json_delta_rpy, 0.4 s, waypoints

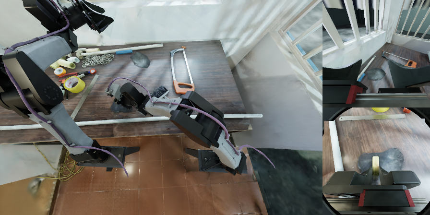R 291 256 22, 23 87 -44, 97 -25 1, 21. L 588 268 308, 62 -78 11, -78 -62 3, 87. Camera 65 1 571, 34 2 -94, 4 -100 -1

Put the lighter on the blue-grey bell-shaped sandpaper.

{"right": {"position": {"x": 0.0, "y": -0.7, "z": -9.6}, "rotation": {"roll": -0.3, "pitch": 0.1, "yaw": 0.0}, "grip": 0.00}, "left": {"rotation": {"roll": 0.0, "pitch": 0.1, "yaw": 0.0}}}
